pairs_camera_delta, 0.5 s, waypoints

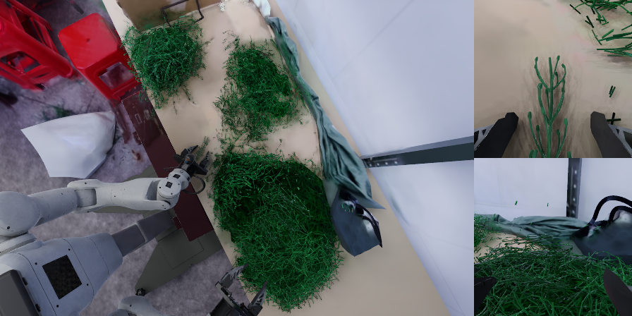R 57 361 743, 66 -68 31, 73 69 -5, 82. L -151 -36 1025, 35 -62 70, 89 45 -4, 57. Camera 1029, 0 -8 -100

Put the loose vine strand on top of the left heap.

L: position x=+1 y=-1 z=+3 rotation rx=+0.1 ry=+0.0 rz=+0.1 grip=-1
